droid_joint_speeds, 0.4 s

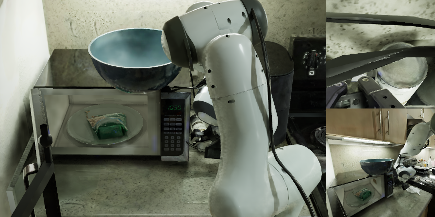R joints 33 29 -29 -129 128 153 -112, 588 29 36, 60 25 -76, -12 97 23, 63. Camera -675 237 928, 86 -5 -51, -5 -100 0

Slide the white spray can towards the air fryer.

[0.00, -0.01, 0.00, 0.00, 0.00, 0.01, 0.00, 0.75]
